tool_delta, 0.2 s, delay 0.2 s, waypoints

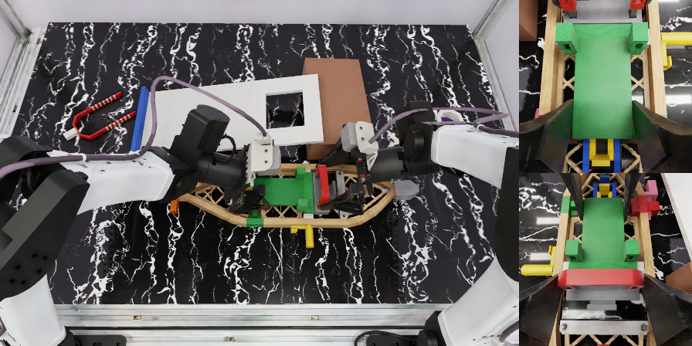R 134 661 308, -94 35 -1, -1 1 100, 82. L 23 690 308, 87 50 0, -1 1 -100, 58. Camera 724, 1 89 45, 100 -1 0

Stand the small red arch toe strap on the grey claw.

R495496503502499502486 L504501502499501500486
